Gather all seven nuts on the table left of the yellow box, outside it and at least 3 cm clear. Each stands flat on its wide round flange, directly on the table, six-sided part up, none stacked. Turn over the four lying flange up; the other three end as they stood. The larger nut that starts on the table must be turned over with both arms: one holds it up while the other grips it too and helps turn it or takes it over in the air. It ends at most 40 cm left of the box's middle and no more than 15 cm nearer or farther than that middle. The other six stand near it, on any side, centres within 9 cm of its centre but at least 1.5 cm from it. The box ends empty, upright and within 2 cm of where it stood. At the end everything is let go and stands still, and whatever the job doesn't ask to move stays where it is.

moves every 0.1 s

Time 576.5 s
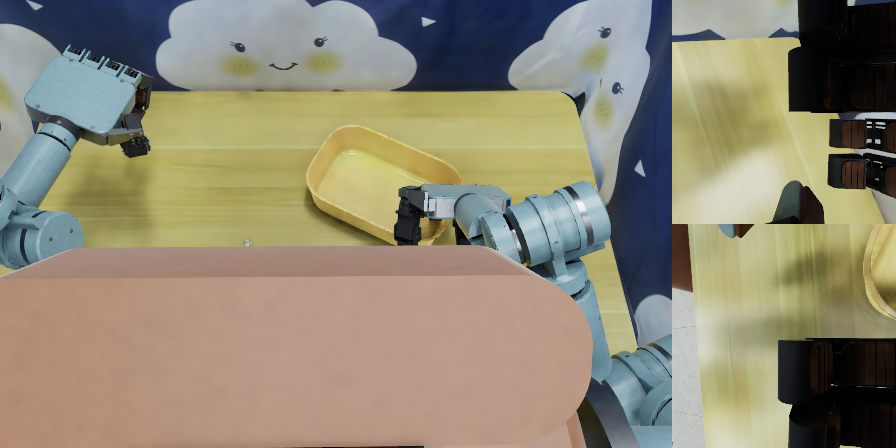C564 R534690331486571431455433441145e576663275 L425669372485599502490496599021e406577315

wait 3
R500503501
R501506502
R501506501
R500504500
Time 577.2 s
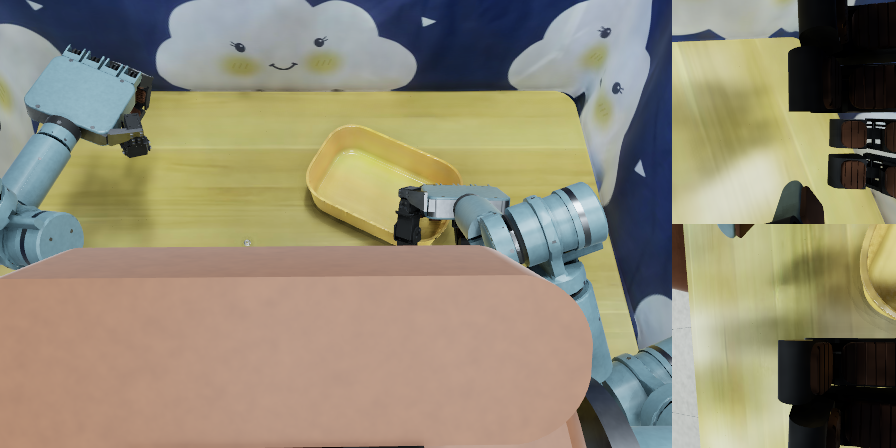C564 R534692331486571431455433441145e577664274 L425669372485599502490496599021e406577315

R500502499
R500501500
R498501500
R496500500
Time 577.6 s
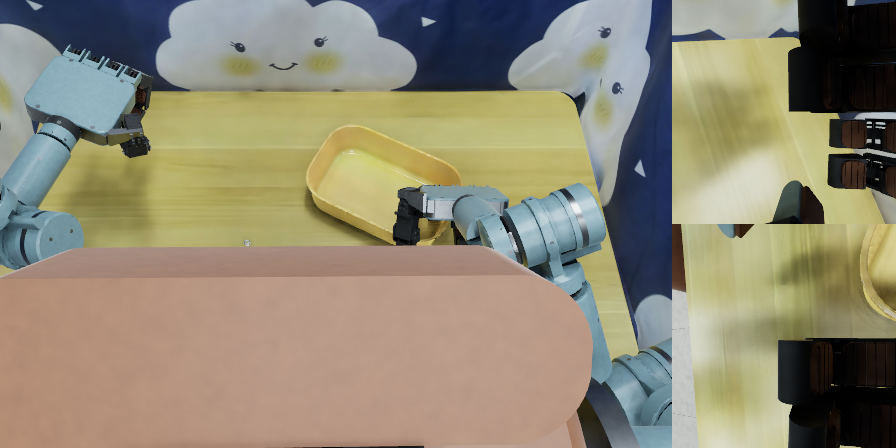C564 R533692331486571431455433441145e577664274 L425669372485599502490496599021e406577315

R494499500
R493498500
R493498501
R494498501
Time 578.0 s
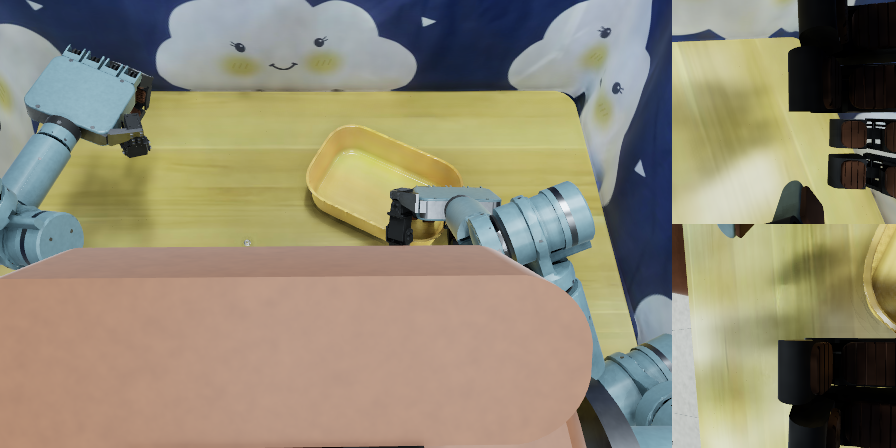C564 R531692331486571431455433441145e575663274 L425669372485599502490496599021e406577315

R496498500
R496499500
R496499500
R496498501
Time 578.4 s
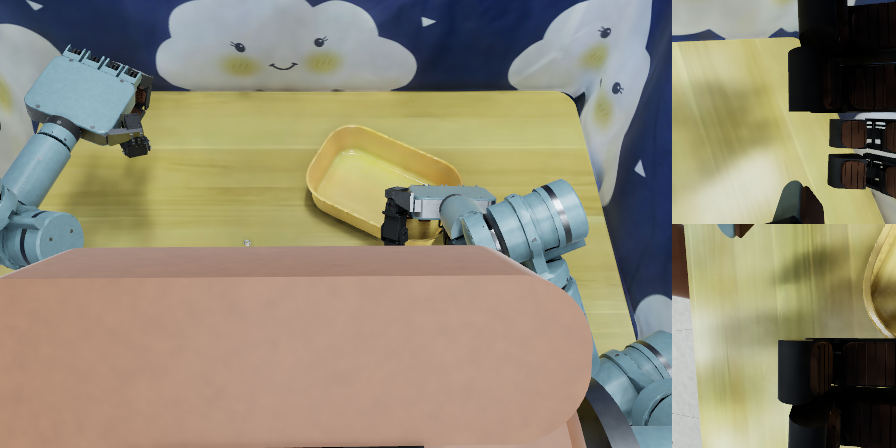C564 R529692331486571431455433441145e574663274 L425669372485599502490496599021e406577315

R497499501
R497499500
R497499500
R497499500
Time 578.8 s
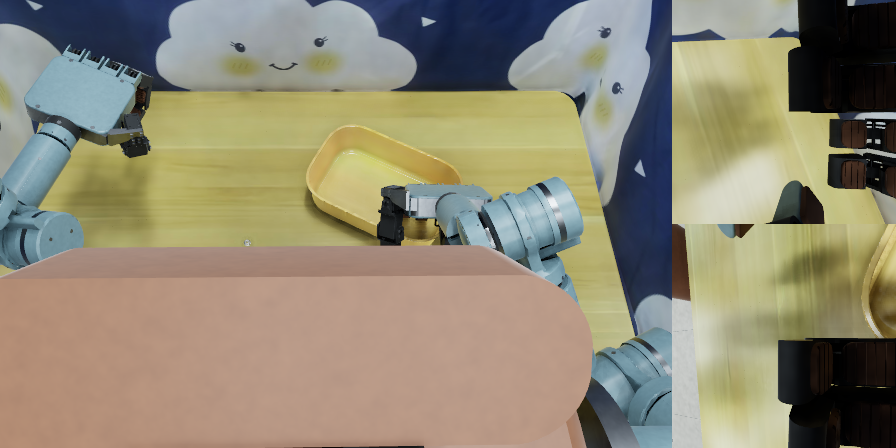C564 R528691331486571431455433441145e573662275 L425669372485599502490496599021e406577315

R497499500
R498499500
R497498500
R496497501
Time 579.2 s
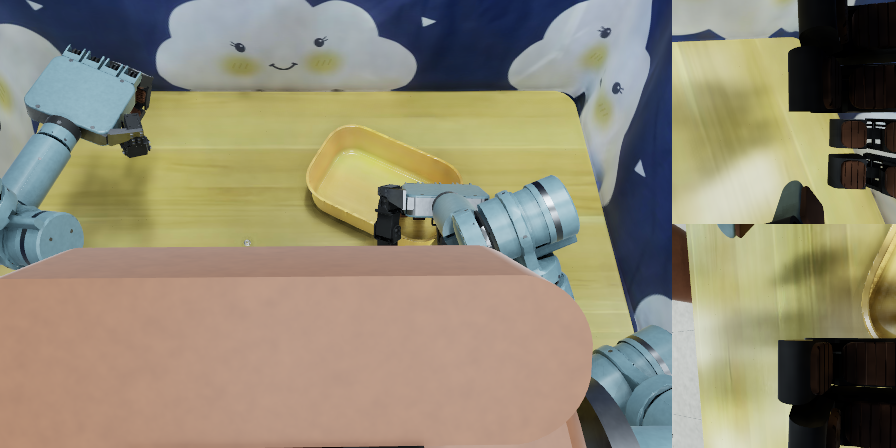C564 R527691331486571431455433441145e571662275 L425669372485599502490496599021e406577315

R496496501
R497495500
R498497500
hold
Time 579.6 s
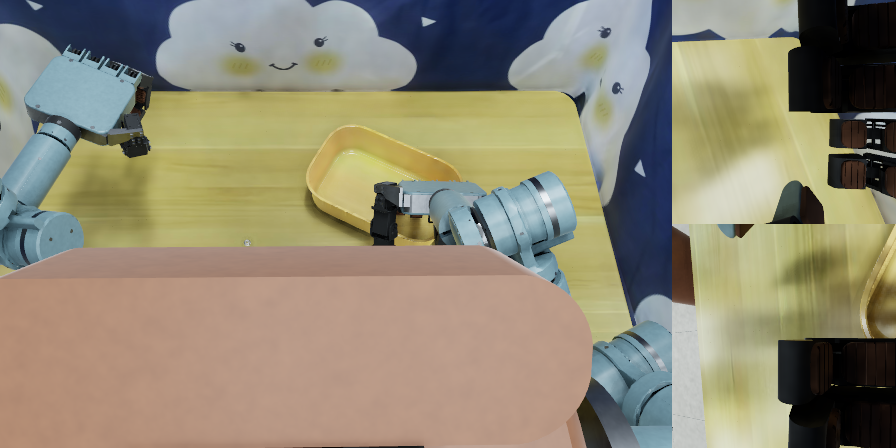C564 R526689331486571431455433441145e570661276 L425669372485599502490496599021e406577315

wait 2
R501500500
R502501500500500501500
R502501500
R503501500
R503501500501500501500
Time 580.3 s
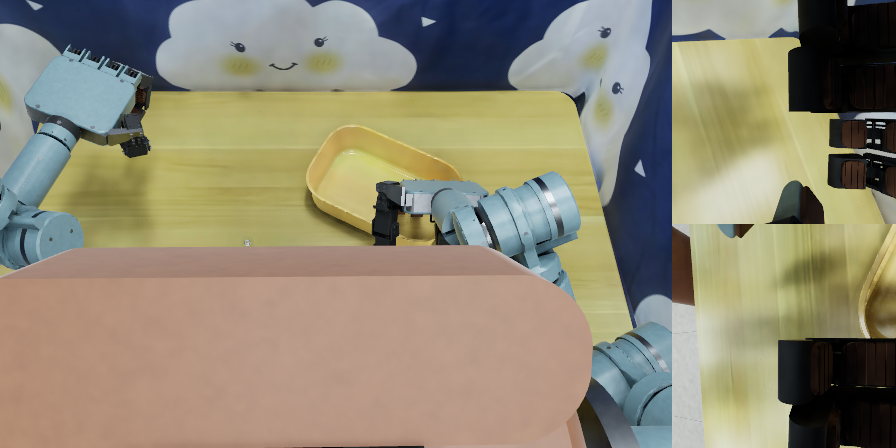C564 R526689332485571431455433441145e571661276 L425669372485599502490496599021e406577315

R502501500
R502501500
R502501500500500501500
R503501500
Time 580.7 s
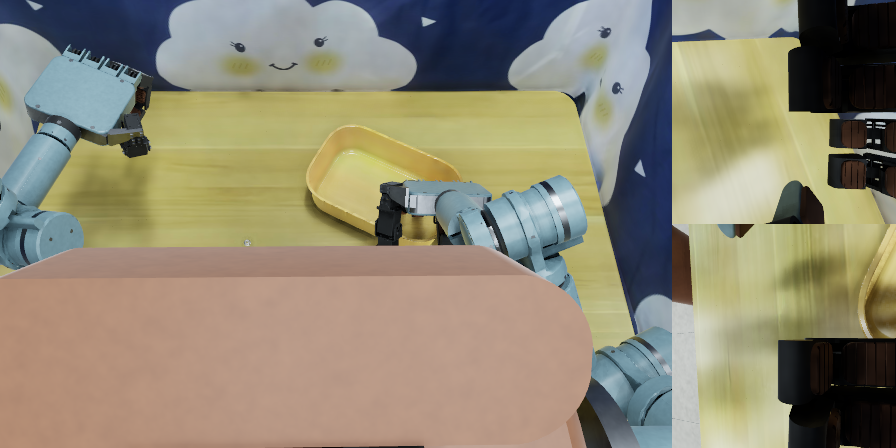C564 R527690332484571431456433440145e572662275 L425669372485599502490496599021e406577315

R503501500500500501500
R502501500
R503501500501500501500
R503501500
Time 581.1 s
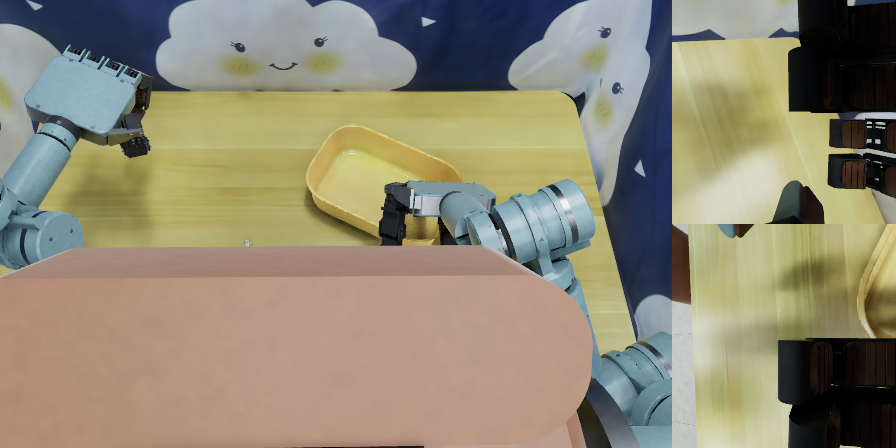C564 R528690332483571432458432440145e574663274 L425669372485599502490496599021e406577315

R503501500
hold
R501501500
R500502500
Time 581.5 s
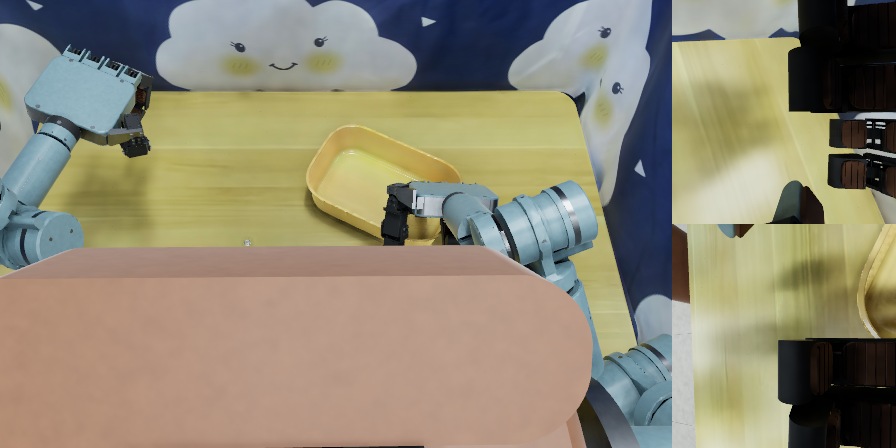C564 R528690332483571432458432440145e574663274 L425669372485599502490496599021e406577315

R500502500
R501502499
R501503500
R501503500
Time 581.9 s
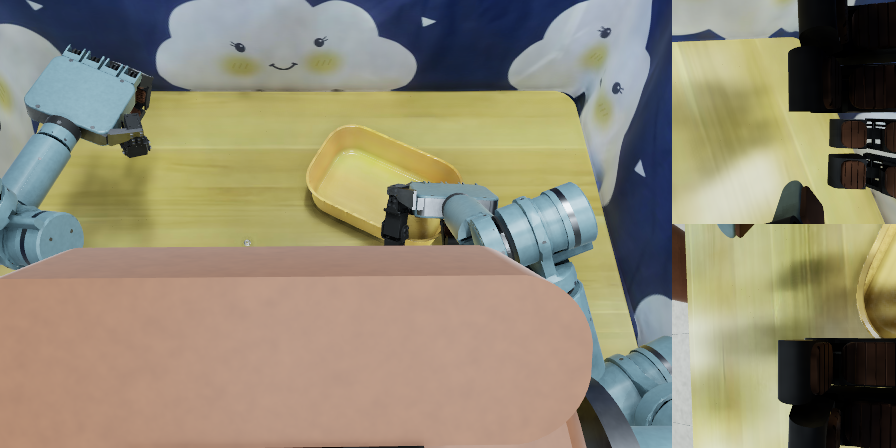C564 R529691332483572432458433439145e575663274 L425669372485599502490496599021e406577315

R501502500
R500502500
R500502500
R501502500
